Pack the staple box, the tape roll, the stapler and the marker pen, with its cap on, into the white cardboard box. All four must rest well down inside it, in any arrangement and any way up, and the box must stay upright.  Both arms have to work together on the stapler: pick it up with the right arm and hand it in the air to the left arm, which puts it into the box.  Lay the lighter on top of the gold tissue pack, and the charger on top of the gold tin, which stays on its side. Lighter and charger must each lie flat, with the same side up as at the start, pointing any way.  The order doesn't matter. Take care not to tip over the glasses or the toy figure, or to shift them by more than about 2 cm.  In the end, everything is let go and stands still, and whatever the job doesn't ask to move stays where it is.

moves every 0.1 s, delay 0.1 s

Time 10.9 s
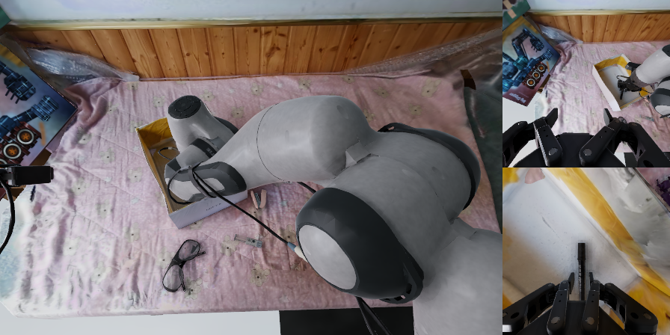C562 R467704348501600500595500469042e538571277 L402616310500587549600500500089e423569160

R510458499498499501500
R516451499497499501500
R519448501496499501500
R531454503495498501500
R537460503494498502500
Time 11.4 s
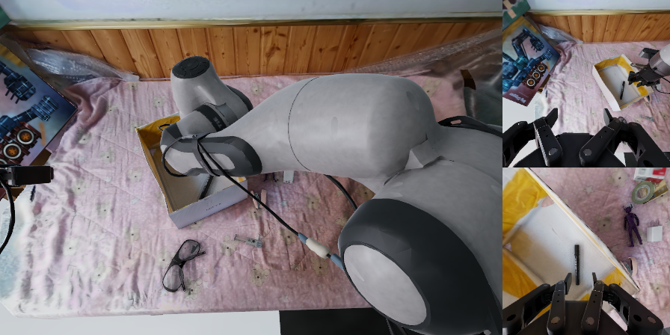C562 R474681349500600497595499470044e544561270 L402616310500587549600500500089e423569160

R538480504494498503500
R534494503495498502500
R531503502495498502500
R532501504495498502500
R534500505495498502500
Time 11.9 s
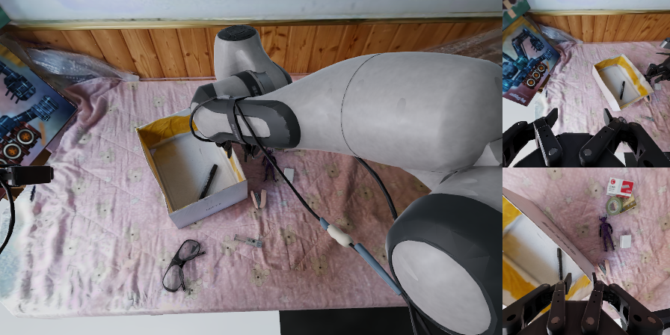C562 R495674352497599487596499473044e553556268 L402616310500587549600500500089e423569160

R533504504495498502500
R528513502495498502500
R527518503495498502500
R525523504496498501500
R524523505496498501500
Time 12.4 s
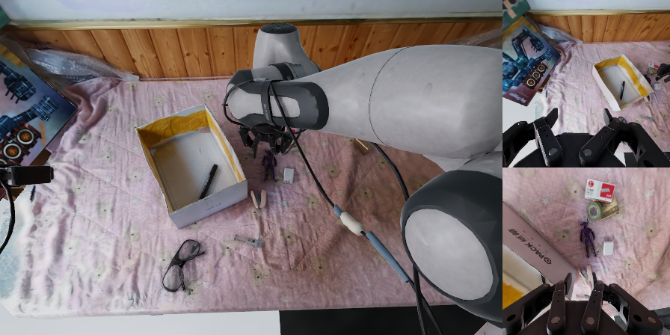C562 R510679354496598479597499476044e558558271 L402616310500587549600500500089e423569160

R523523505497498501500
R523522505497499502500
R514513503
R511510503498499501500
R510510502
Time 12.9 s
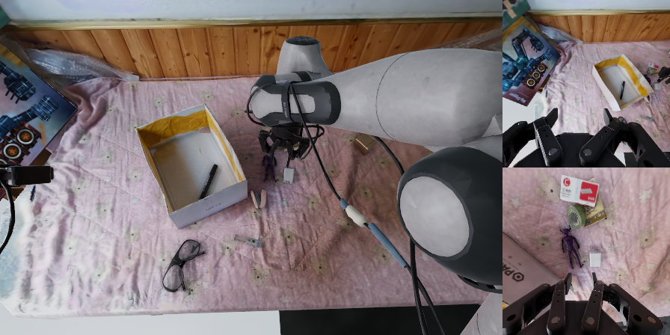C562 R521689355494596474598500478044e561562277 L402616310500587549600500500089e423569160

R514514502497499501500
R511512503
R506507503
R504505501
R505505500499499500500
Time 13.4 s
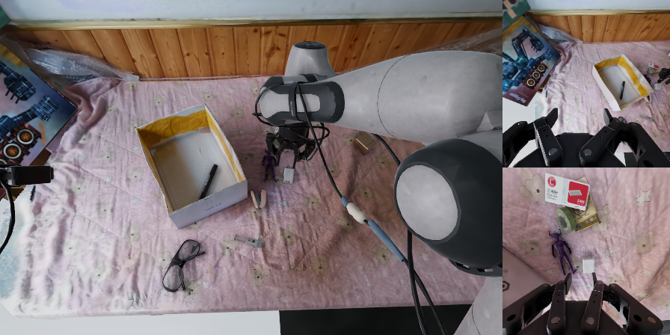C562 R527694356494596471598500479044e562565280 L402616310500587549600500500089e423569160

R506506501
R505505502
R505505502499500501500
R505505501
R503504501
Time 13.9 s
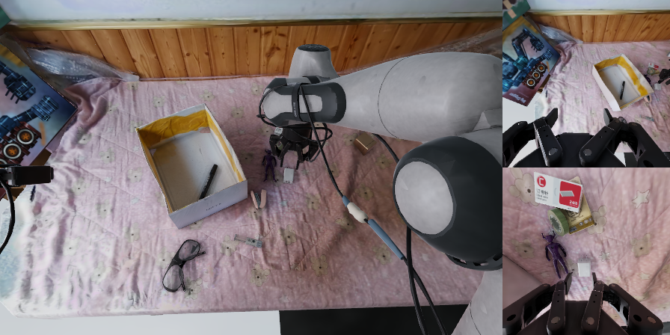C562 R530697357494595470598499479044e563566281 L402616310500587549600500500089e423569160

hold
hold
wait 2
R499508498499499501500
R500514497499498500500
R501516498
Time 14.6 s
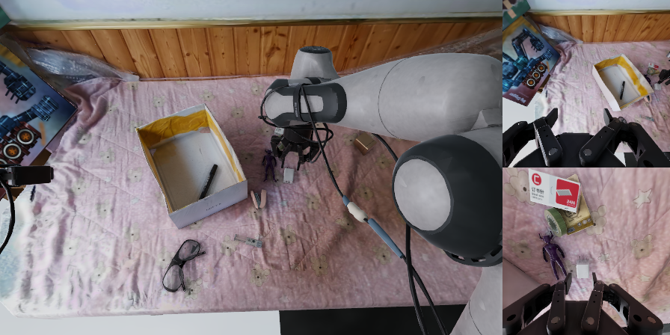C562 R530699356494595469598500480044e563567282 L402616310500587549600500500089e423569160

R501512501
R501507501
R501508500
R500508500
R501507501
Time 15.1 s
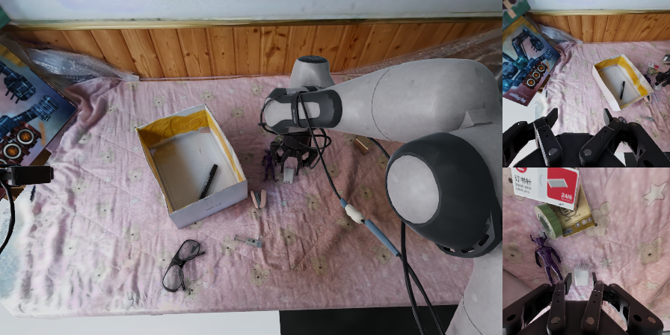C562 R530705355494595469598500481044e563570284 L402616310500587549600500500089e423569160

R501506501
R501507501
R500505501
R500502501
hold
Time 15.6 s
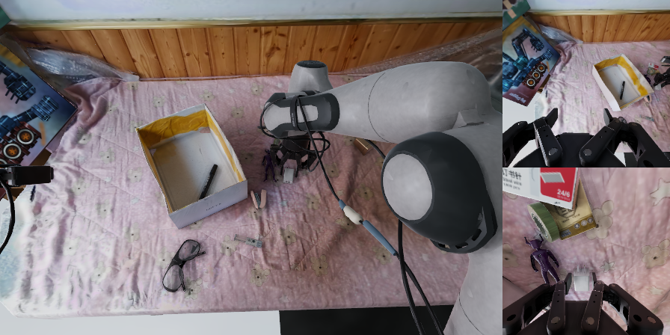C562 R530708355494595469598500481044e563571285 L402616310500587549600500500089e423569160

hold
hold
R501499500500499500460 L507504505499501500495
R501499500500499500460 L514509509499501500495
R501500500500500500460 L523514516498502500500
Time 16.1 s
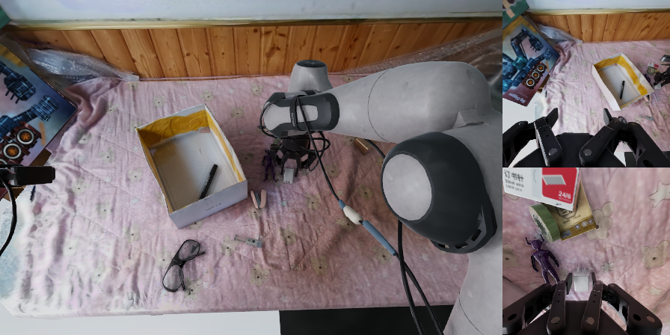C562 R530708356495595469598500482036e563571285 L404618311501588548600500499086e422568161

R500500500500500500469 L526515518498502500500
R500500500500500500471 L527515519498502500500
R500500500500500500471 L527514519498502500500
R500500500500500500471 L526515519498503500500
L527515519498503500500
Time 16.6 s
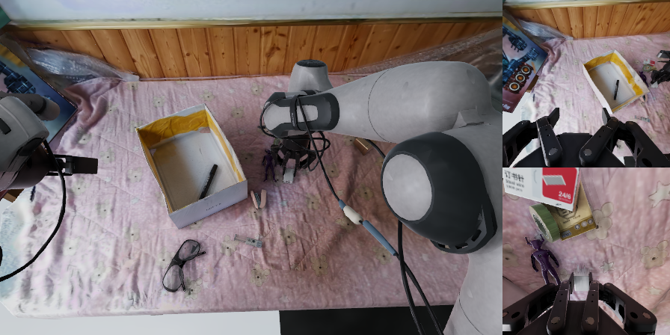C562 R530707356495595469598500482030e563571285 L417626320502590544600500495084e419558171

R500494500 L527515519498502499500
R501487500 L527515518497502500500
R505476502 L526515519497502500500
R510470503 L527515519498502500500
R521477507 L527515519498503500500
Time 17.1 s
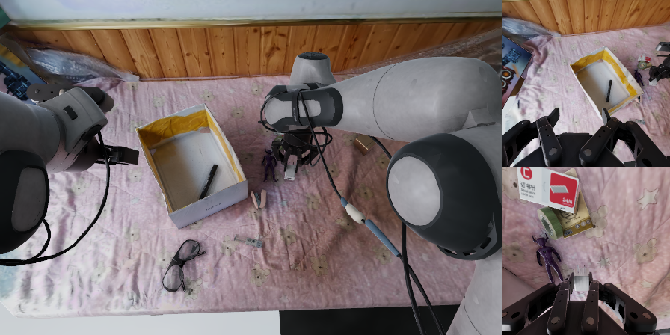C562 R532701356495595469598499482030e563569283 L431634329504592540599500490084e418548186

R528487511 L527515518498503500500
R531497514 L527515519498502500500
R530497514 L527515519498502500500
R530495514 L527515519497502500500
R531495514 L526515519497502500500
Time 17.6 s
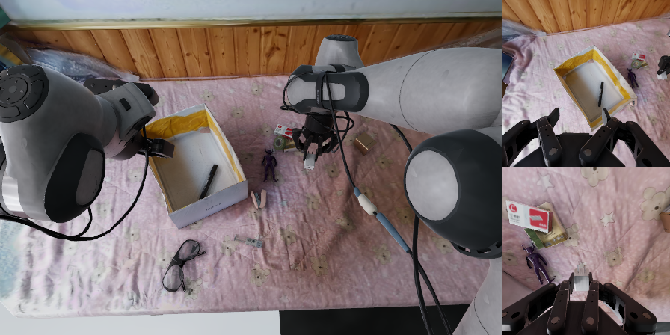C562 R548694363495595469598499481030e568568283 L446643338506593535599500485084e420542206

R531496514 L526515519498502500500
R531497514 L526516519498502501500
R531496514 L526515519498503501500
R531496514 L526515520498503501500
R531496514 L525515519498502500500
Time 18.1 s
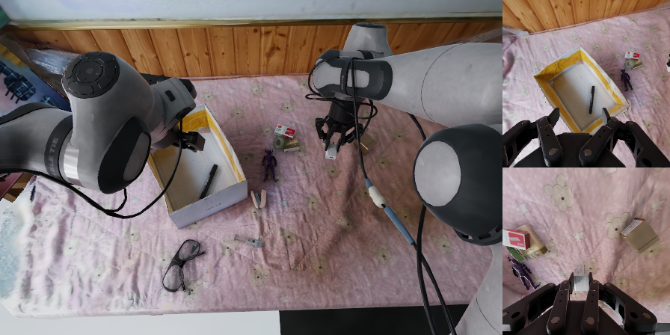C562 R564692369495595469598499481030e573570285 L459651346507595531598500480084e423540223

R530497515 L526516519498502501500
R531496515 L527515520498502501500
R531496514 L526516520498502501500
R531496514 L525516519498502500500
R531496514 L525515518497502500500
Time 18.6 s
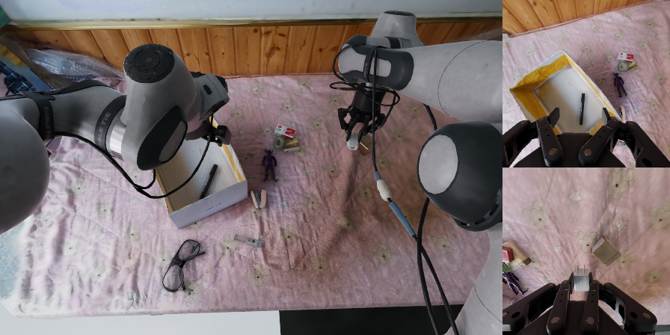C562 R582690377495595469598499481030e578577289 L473660356507596527597500475084e425543243

R529503514 L527515518497502501500
R528508513 L527515519498502501500
R517516509 L527516519498503501500
R507518505 L526516519498503501500
R500511501 L526515520497502501500
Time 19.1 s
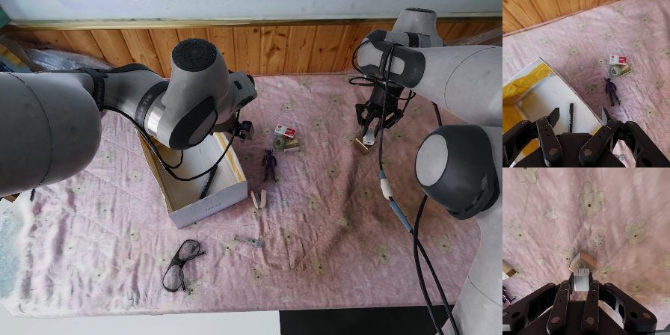C562 R593694382495595469598500481030e582584292 L486667364508597523596499471084e427549258

R500503502 L526515519498502501500
R501498501 L525516519498502501500
L525516519498502501500
L526516519497502502500
L526515520498502502500
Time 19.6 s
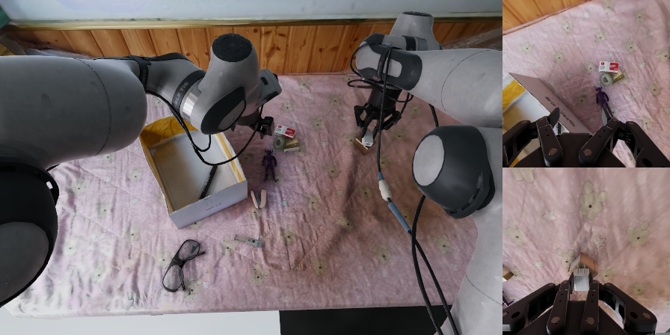C562 R593695382495595469598499482030e582585293 L501677373507598518594499466084e434561274

L527515520498502501500
L526516519498503501500
L525516519498503501500
L526516520498502501500
L526515519498502502500
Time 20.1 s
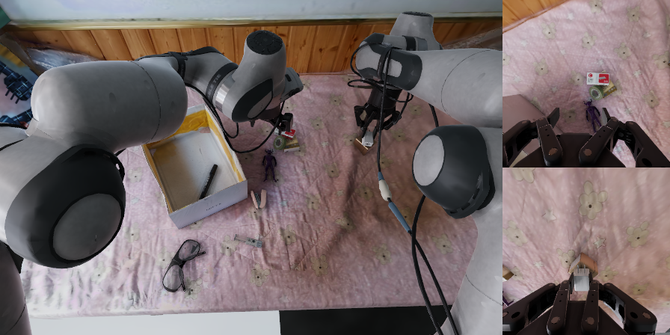C562 R593695382495595469598499482030e582585293 L515685382506599514593499462084e442576284

L523513518498502502500
L516509513
L511506510499502501500
L509506509
L512507508499501500500
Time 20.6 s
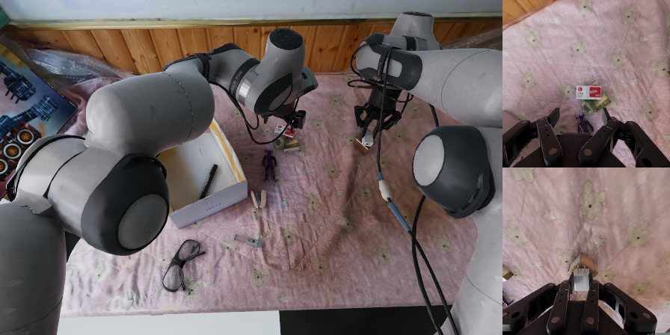C562 R593695382495595469598499482030e582585293 L523690388505599511591500460084e448588290

L510507507
L506504506499501500500
L505502505
L506503504
L507504504499501501500
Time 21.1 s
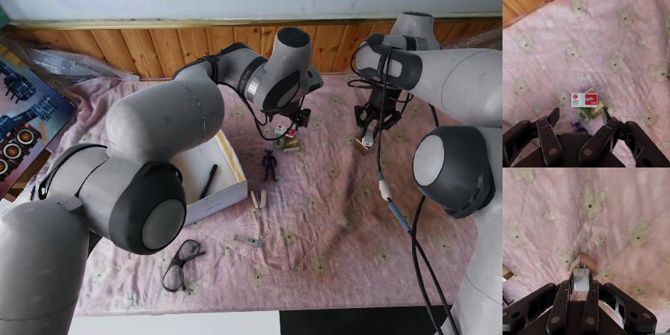C562 R593695382495595469598500482030e582585293 L527692390505599510591500458084e452597291

L506504504
L505502504
L502502502
hold
hold
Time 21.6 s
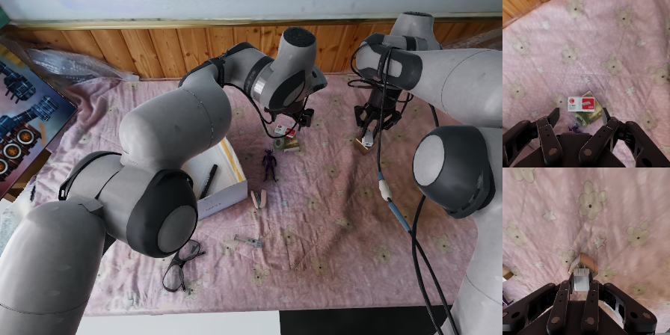C562 R593695382495595469598500482030e582585293 L529693392504599509591500458084e455603292

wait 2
L500509501500501500500
L500515501500502500500
L500515502
L500511502
L500507501
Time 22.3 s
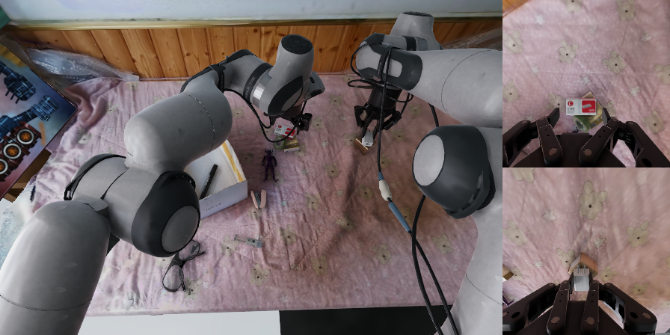C562 R593695382495595469598500482030e582585293 L528699392504600509590500456084e455606292

L501509500
L501509501
L500507501
L500506501
L501506501
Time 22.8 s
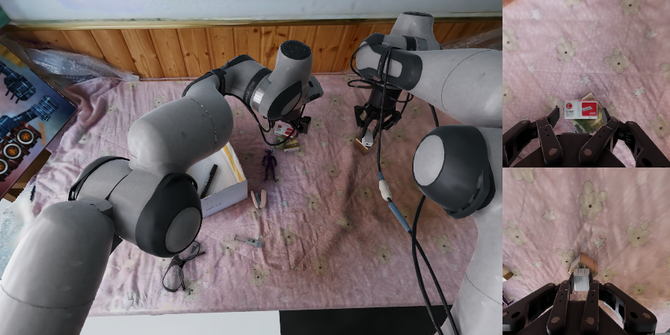C562 R593695382495595469598500482030e582585293 L528703392504600509590500456084e455608293

L501506501
L500503501
hold
hold
hold
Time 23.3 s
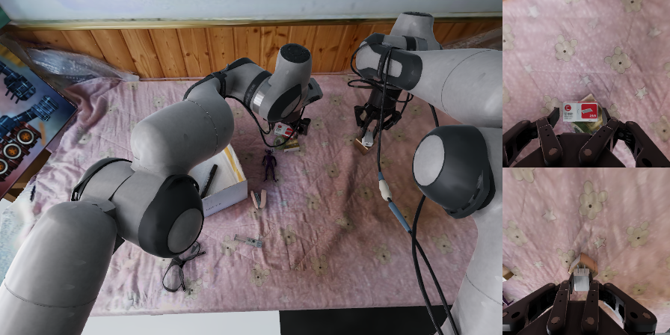C562 R593695382495595469598500482030e582585293 L528704392504599509590500456084e456609293

hold
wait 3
R500500500500500500531 L500500500500501500460
R500500500500500500531 L500499500500501500460
R500500500500500500531 L500500500500500500460
R500500500500500500523 L500500500500500500460
